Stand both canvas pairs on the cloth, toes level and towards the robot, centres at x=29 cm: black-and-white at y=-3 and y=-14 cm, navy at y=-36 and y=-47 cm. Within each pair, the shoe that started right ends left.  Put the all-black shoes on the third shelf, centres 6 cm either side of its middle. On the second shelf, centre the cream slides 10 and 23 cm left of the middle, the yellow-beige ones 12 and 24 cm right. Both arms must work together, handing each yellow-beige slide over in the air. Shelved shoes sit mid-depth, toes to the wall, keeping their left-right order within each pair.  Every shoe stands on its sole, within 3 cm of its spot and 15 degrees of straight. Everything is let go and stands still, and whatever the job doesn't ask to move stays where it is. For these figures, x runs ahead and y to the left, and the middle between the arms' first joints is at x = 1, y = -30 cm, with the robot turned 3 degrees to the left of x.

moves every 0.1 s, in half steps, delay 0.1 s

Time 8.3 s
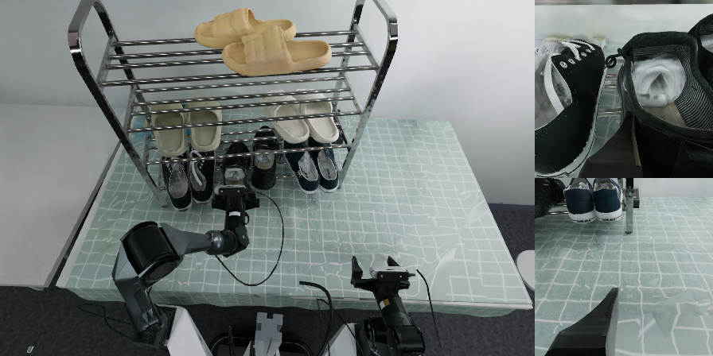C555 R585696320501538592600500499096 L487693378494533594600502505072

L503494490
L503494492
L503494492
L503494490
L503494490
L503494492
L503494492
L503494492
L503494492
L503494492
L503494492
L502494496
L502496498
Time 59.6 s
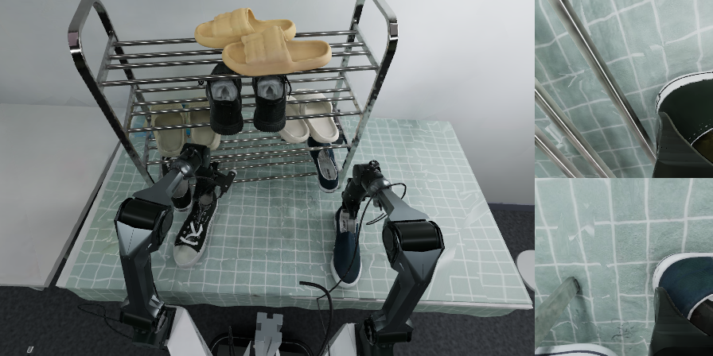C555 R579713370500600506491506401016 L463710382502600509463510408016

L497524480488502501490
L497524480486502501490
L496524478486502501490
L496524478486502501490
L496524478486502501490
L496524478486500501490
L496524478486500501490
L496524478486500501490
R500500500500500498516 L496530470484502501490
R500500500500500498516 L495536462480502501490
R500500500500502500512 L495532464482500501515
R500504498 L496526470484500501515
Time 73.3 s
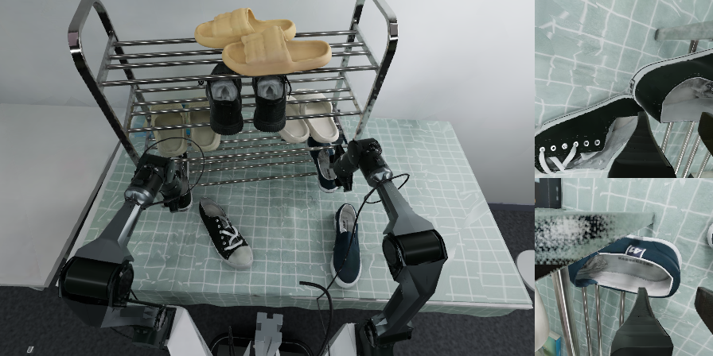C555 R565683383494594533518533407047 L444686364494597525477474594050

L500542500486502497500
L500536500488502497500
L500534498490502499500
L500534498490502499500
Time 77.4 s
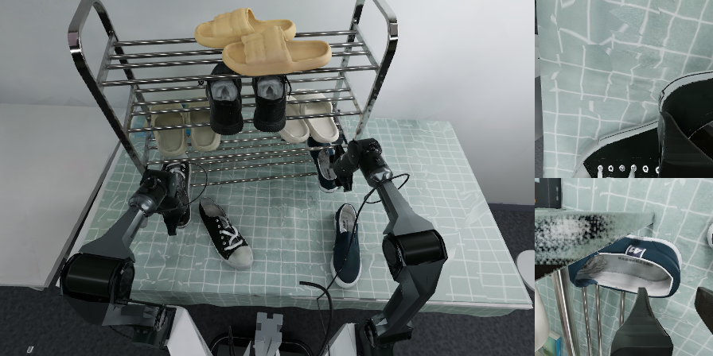C555 R564683383494594533518533407048 L444699345497600502491498600011

L471498430500534506490
L457498433503536508490
L447498438505534510490
L444498440505534510490
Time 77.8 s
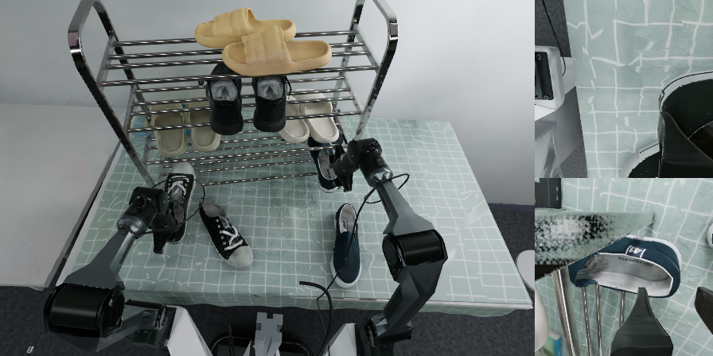C555 R564683383494594533518533407048 L438699332495600501510499599011

L442492444509540511490
L440486446513546513490
L453476465517548513490
L469470482519550513490
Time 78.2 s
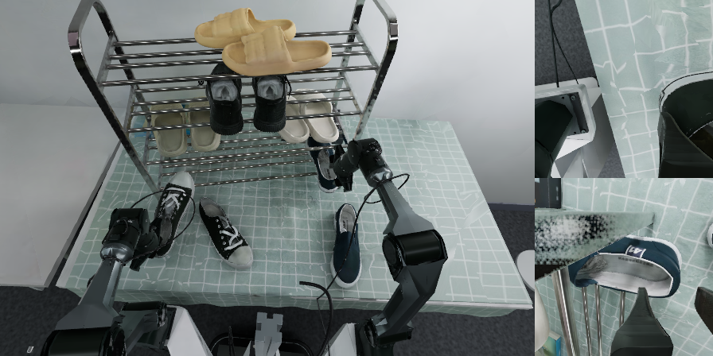C555 R564683383494594533518533407048 L429698322491599507533496594011

L486464507519550511490
L500462522517550509490
L515456543515550507490
L524448558516548505490
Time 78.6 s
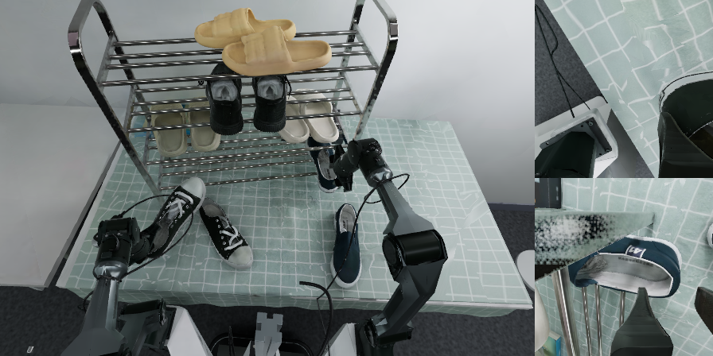C555 R564683383494594533518533407048 L427693323489598516558494581011

L535446572516548505490
L542450577512548505490
L532466558508532503490
L536470558506532504490
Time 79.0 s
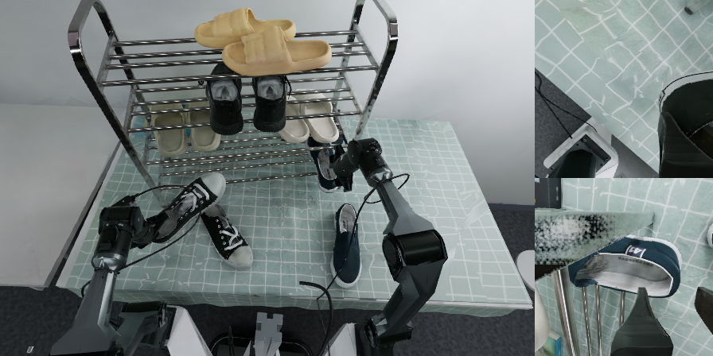C555 R564683383494594533518533407048 L433686333491597523578492563011

L541468563506536506490
L536472556508530503490
L540472559508532505490
L547472565506536506490
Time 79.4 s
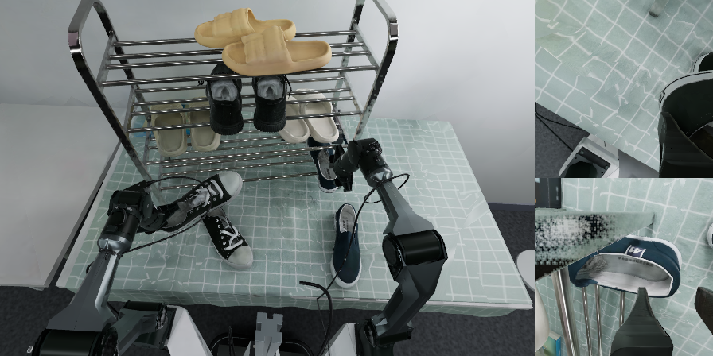C555 R564683383494594533518533407048 L438683340493597525588494548011

L540476557506530506490
L546476559506532506490
L555478562507534508490
L546480553506528506490
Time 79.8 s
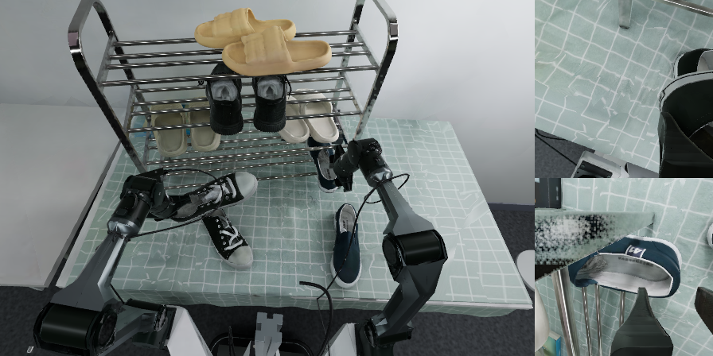C555 R564683383494594533518533407048 L445680349494596526596498530011

L550482553506532506490
L558484558507536508490
L549486547506530506490
L553490546506532506490
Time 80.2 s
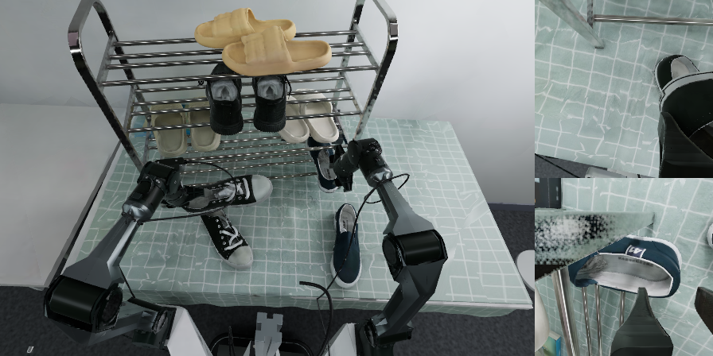C555 R564683383494594533518533407048 L453679356494596527599503511011

L562492552507538508490
L574496555505544512490
L580500554505546512490
L582506546505546512490
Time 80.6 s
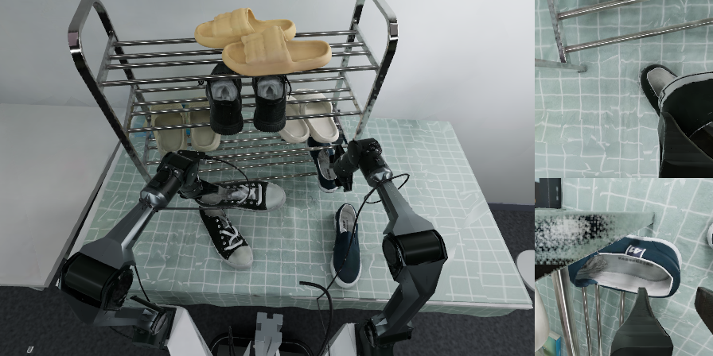C555 R564683383494594533518533407048 L463680363494596528599509488011

L579510538503548512490
L578516530503548514490
L578520524501548514490
L578524518501546514490
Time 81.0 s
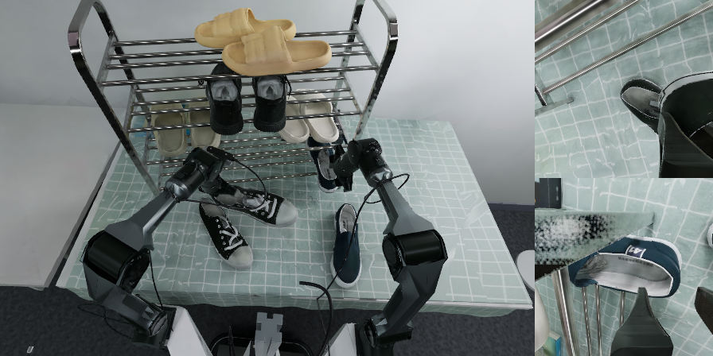C555 R564683383494594533518533407048 L474685367493596527591518461011

L575528517501546512490
L575532513499546512490
L575534511499546512490
L573538507497548512490
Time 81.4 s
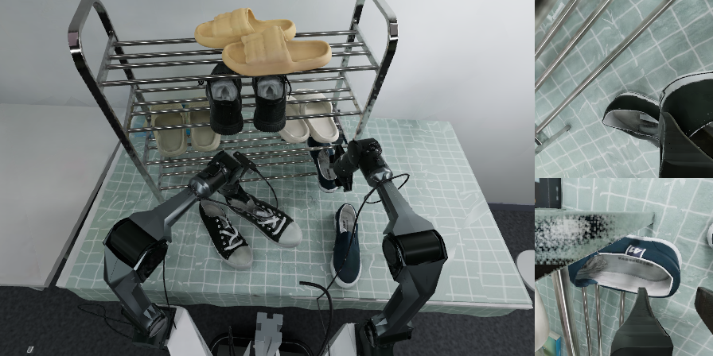C555 R564683383494594533518533407048 L485692368491596525575523439011

L571542507497548512490
L565550507493544513490
L557552510491538513490
L541538509493528509490
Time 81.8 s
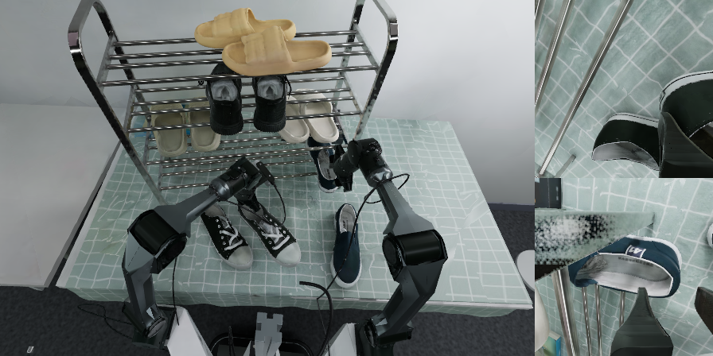C555 R564683383494594533518533407048 L494702369488597522556525421011

L523532506492518505490
L510528505492510501490
L506526506494506500490
L506522504494504498490
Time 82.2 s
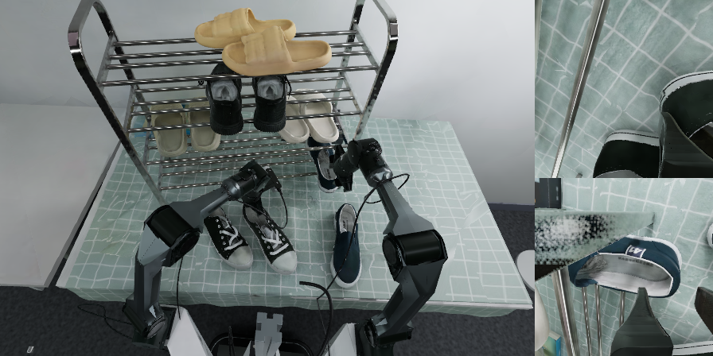C555 R564683383494594533518533407048 L496708370486597519547523415011

L506518506
L506514506
L506512504
L504514502498500494490
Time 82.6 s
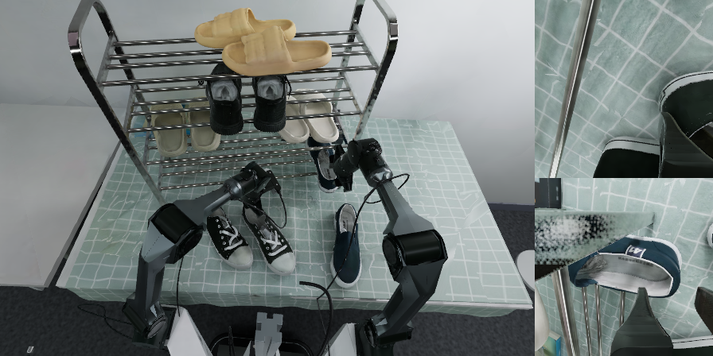C555 R564683383494594533518533407048 L496711371486597518547522414011

L502516500
L502516498
L502510498
L504506496
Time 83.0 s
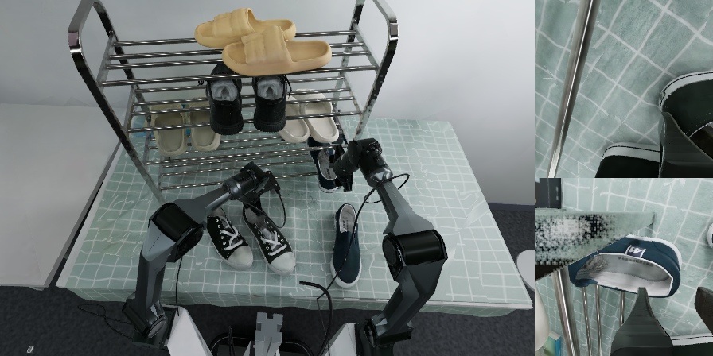C555 R564683383494594533518533407048 L496713371488598517547521414011

L504506496
L502504496
L502504496
L502504494
L504504496
L504504494
L504504496
L504504494
L502504494
L502504496
L504504496
L504504494498500498520
L504504494498498498520
L504504494498500498515
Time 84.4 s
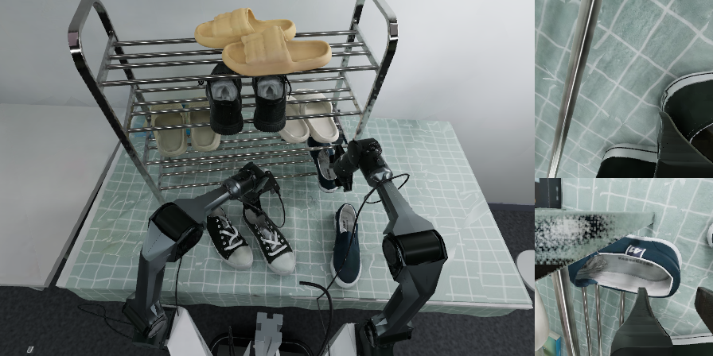C555 R564683383494594533518533407048 L495713372488598517548521415028

L509504489
L509504489
L509504489
L509504489
L509504489
L509504489
L509486487500500500507
L511470485500500500507
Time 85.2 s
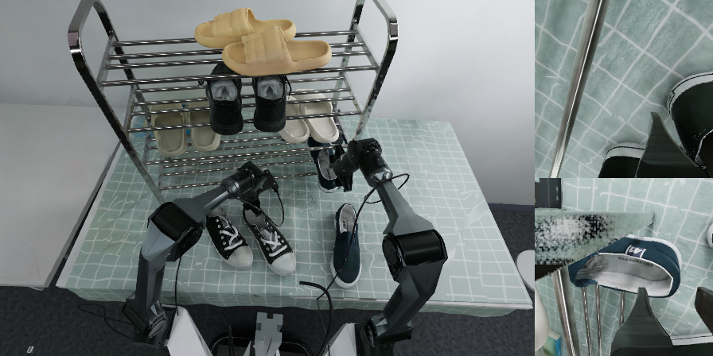C555 R564683383494594533518533407048 L495713372488598517548521415033

L511452483504500502510
L509434485508500503507
L483428491512504505505
L458430497514508505500
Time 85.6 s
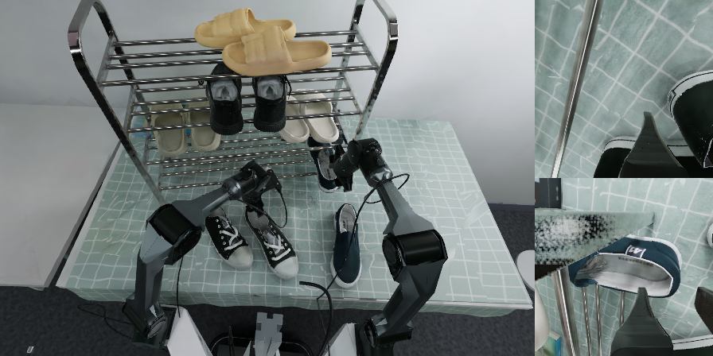C555 R564683383494594533518533407048 L497707369488597520545523414043

L428442507512512505511
L407454517507516508510
L397466521505518508505
L421480518502514506500
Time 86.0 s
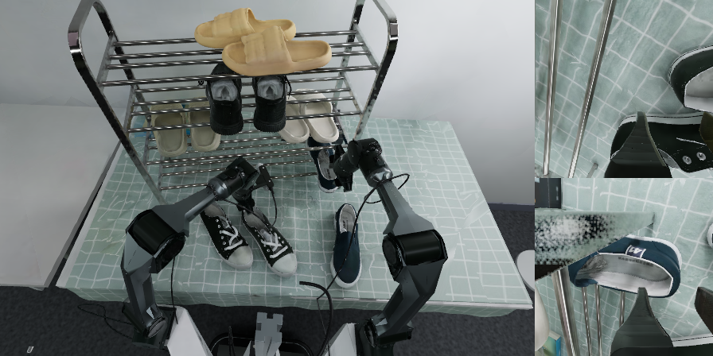C555 R564683383494594533518533407048 L486698369488596524538526411053

L430490509498514504506
L436496505496512502506
L438498500494512502500
L444500502496512502500
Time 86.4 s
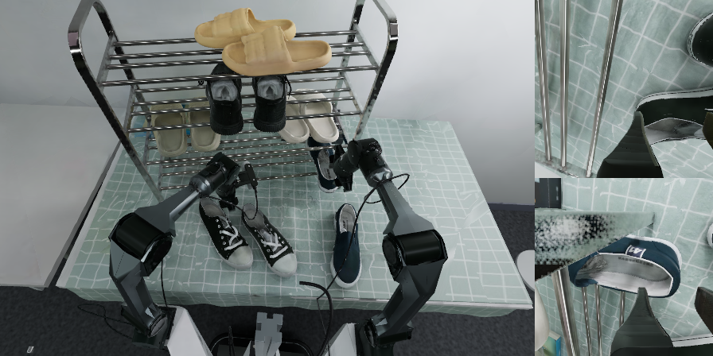C555 R564683383494594533518533407048 L476697370489597522531524408059

L454498501496510500500
L466498502498506500500
L474502500498504500500
L476506498496502500500
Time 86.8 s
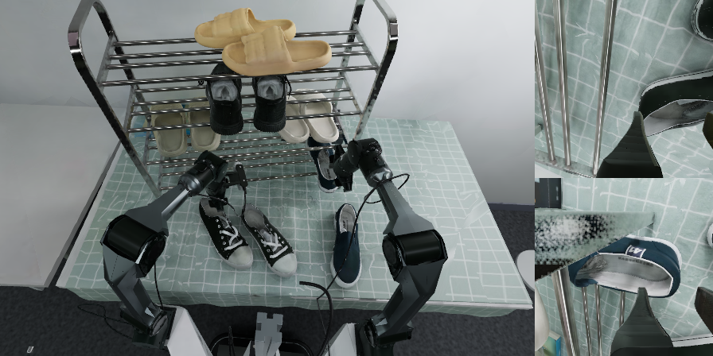C555 R564683383494594533518533407048 L471698369490598520526521406059

L476508498496502500500
L476508498496502500500
L476508498494502502500
L476508498494502502500
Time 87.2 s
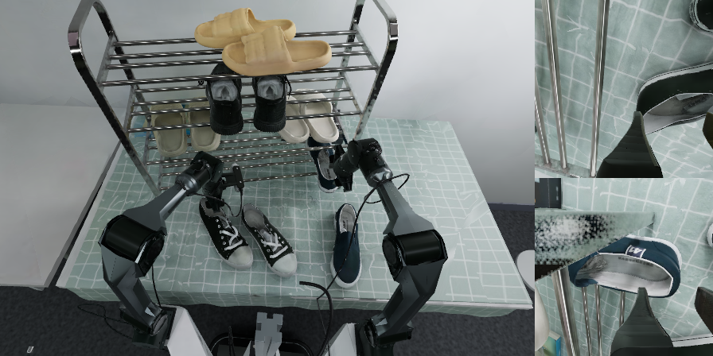C555 R564683383494594533518533407048 L469699369491598517525518405059

L480504497
L484504497
L486504497
L486504497
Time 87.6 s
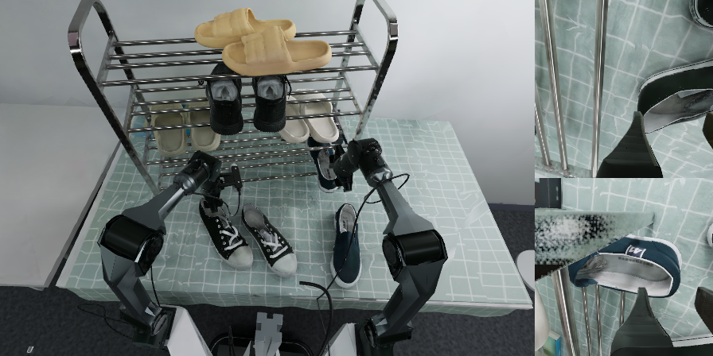C555 R564683383494594533518533407048 L468699369492598516524518405059

L486504497
L486504497
L486504497
L486504497
L488502497
L492502499
L496502498
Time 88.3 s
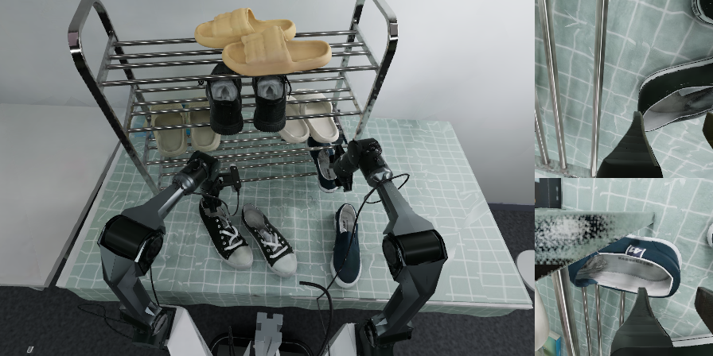C555 R564683383494594533518533407048 L467700369491598516525517405059

L496500500
L496500500
L496500500
L496500500
hold
L496500500
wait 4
L493510511498502498500
L485522519496502494500
L484532525493502492500
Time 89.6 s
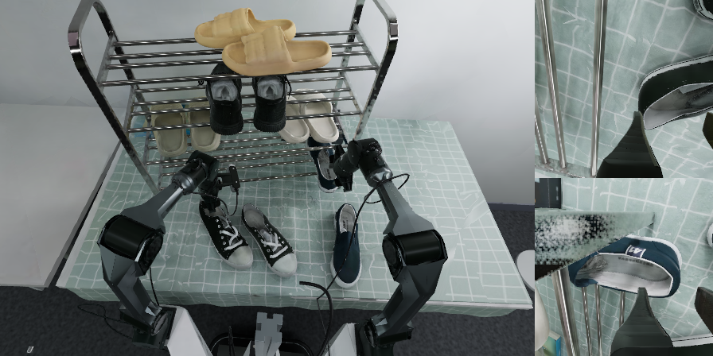C555 R564683383494594533518533407048 L464701369491599514524515404059

L490536527493502490500
L496536526495502490493
L500534524497500492493
L503524518502500494500
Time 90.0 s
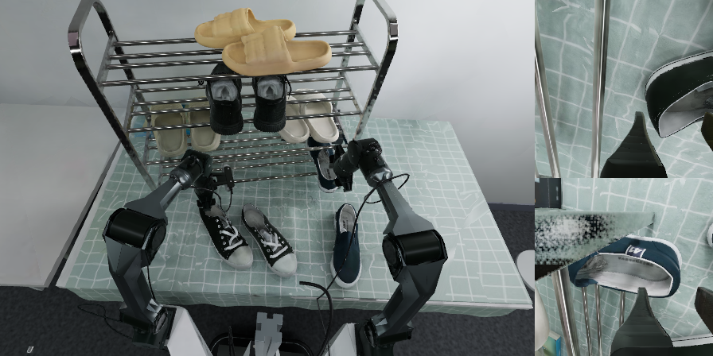C555 R564683383494594533518533407048 L461707372493599508524509403053

L505520516502500494492
L503520514502500494492
L501524512
L503518510
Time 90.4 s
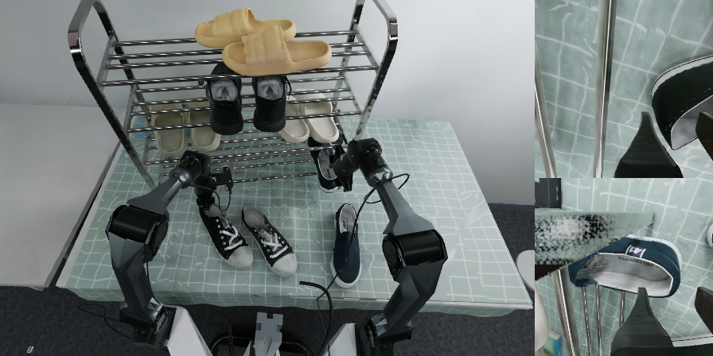C555 R564683383494594533518533407048 L461710373495600508524508403045

L503518508502498496493
L502520506500498496493
L500522506
L500522506
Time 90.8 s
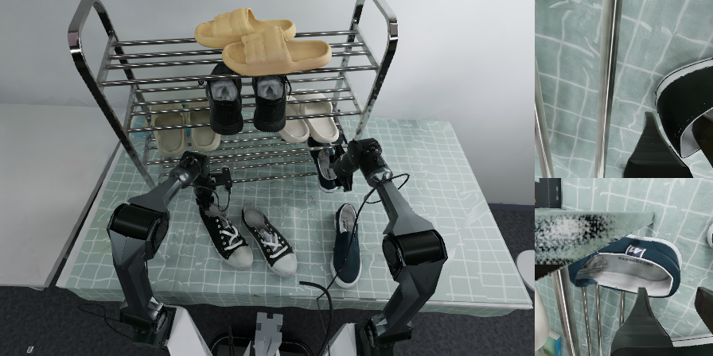C555 R564683383494594533518533407048 L460712374496600507524508403039

L502516506
L502512506
L502510504500500496461
L502510504500500498461
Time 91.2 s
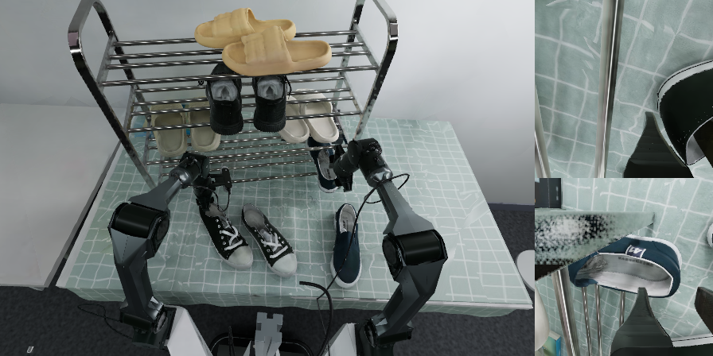C555 R564683383494594533518533407048 L460713374496600507524508403023

L502508504502500498477
L502508504502498498486
L502508502500498498487
L504508502500498498488
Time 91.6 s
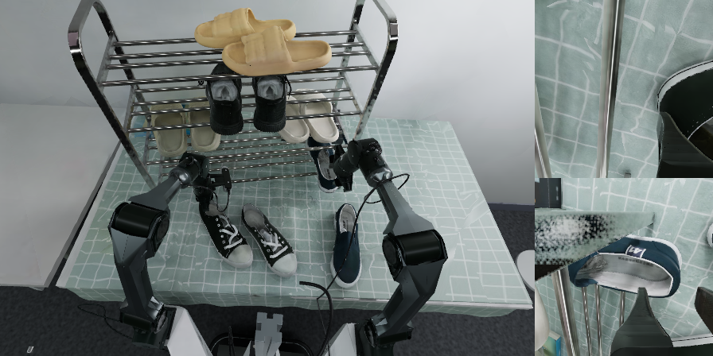C555 R564683383494594533518533407048 L460713375496600507523508403012

L504508500
L504506500
L504508500
L504508500
L504506500
L504508500
L504508500
L504506500
L504506500
L504508500
L504508500
L504506500
L504508500
L504508500
L504500498498502498490
L504494494498506496490
L504490496496514494490
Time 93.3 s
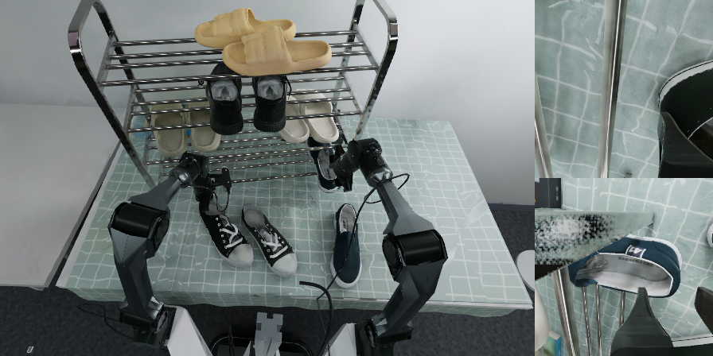C555 R564683383494594533518533407048 L460713375497600508522508403012

L504486496496518494490
L504486498496526496490
L506488504498534496490
L509488507500538496490
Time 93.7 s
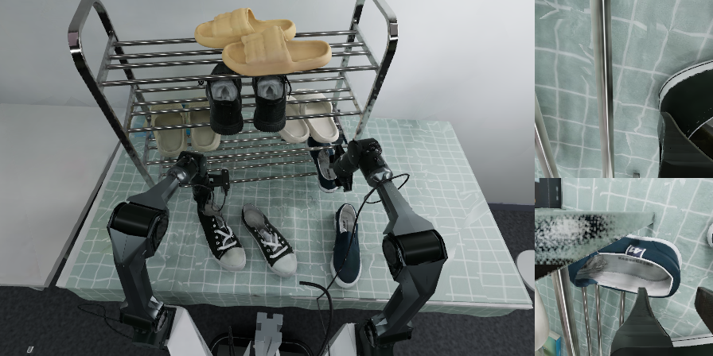C555 R564683383494594533518533407048 L459712375498600506508506401012

L509490507500540496490
L508492505498540496490
L508492505498542496490
L506492506498542496490
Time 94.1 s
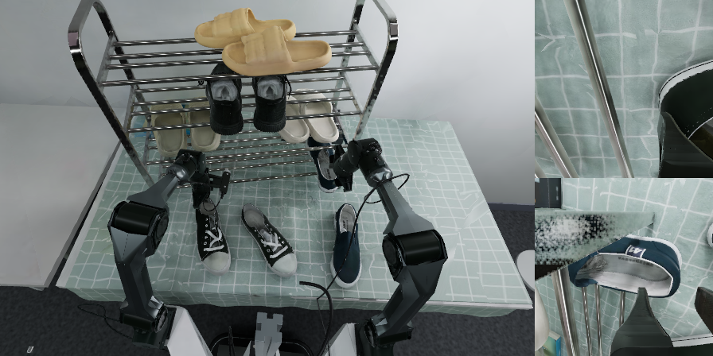C555 R564683383494594533518533407048 L459712377500600507484506401012

L506490506498542496490
L506492504498540496490
L506492504498540498490
L508498503498536498490
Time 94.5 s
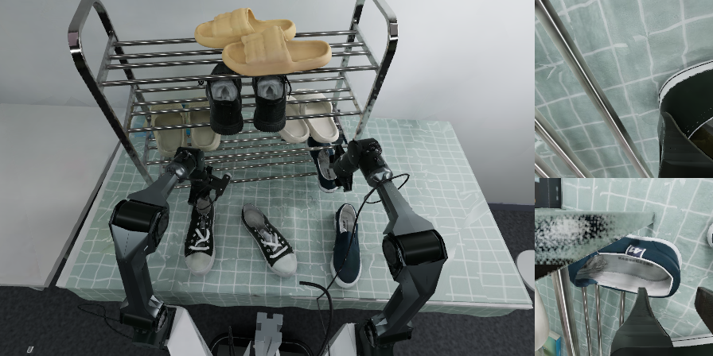C555 R564683383494594533518533407048 L459712378502600506461507408012

L506502506498532498490
L506506506500524496490
L506508506500518496490
L507508508502516496490
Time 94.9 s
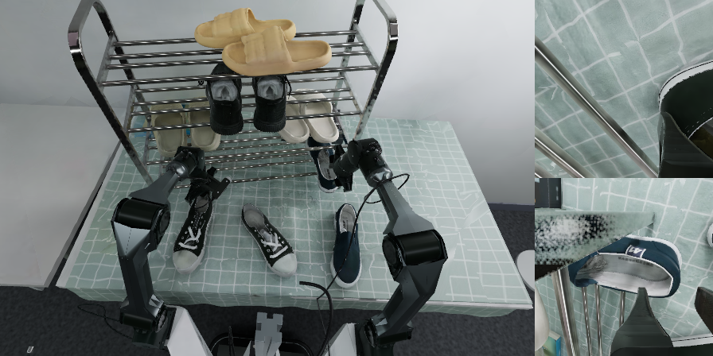C555 R564683383494594533518533407048 L459713379503600505447506416012

L507510512504514498490
L507510512504510498490
L507510510502506498490
L507510510
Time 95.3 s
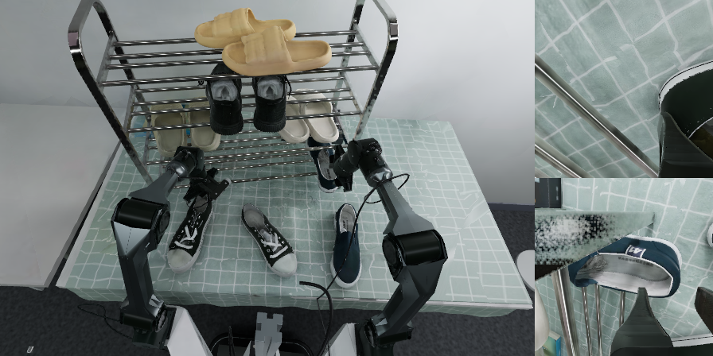C555 R564683383494594533518533407048 L459713379504600505442506419011

L507508510
L507508510
L507508508
L507508508
L507508508
L507508508
L507508508
L507508508
L507508508
L507508508
L504506506
L504506506
L504506506
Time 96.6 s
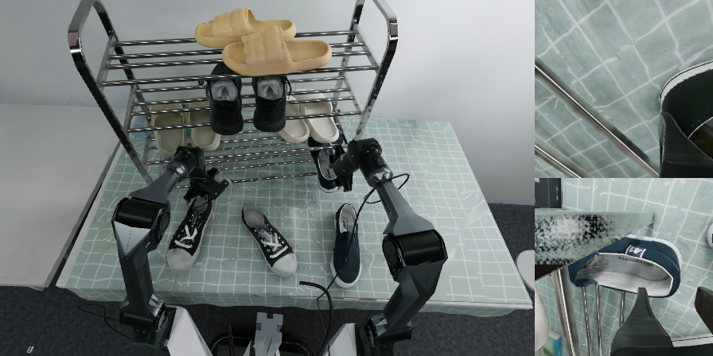C555 R564683383494594533518533407048 L459713379504600505441506420011

L504506506
L504506506
L504506506
L504506506
L504506506
L504506506
L504506506502498498520
L504506506502498498520
L504508504502498498514
L500508500
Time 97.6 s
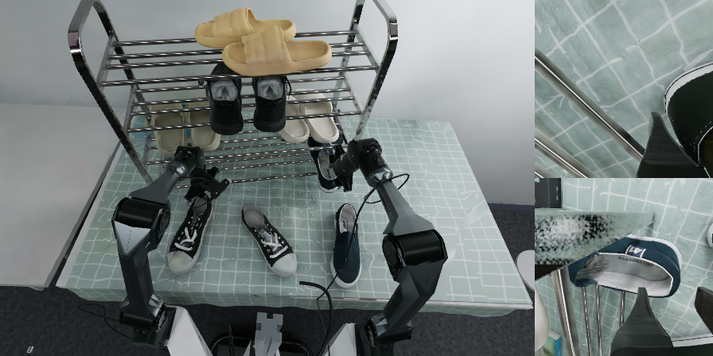C555 R564683383494594533518533407048 L460713380505600506441508419029

L498508500
L498508500
L500508500
L500508500
L500508500
L498494498
L498482496
L498472496500500500506
L498462494500500500506
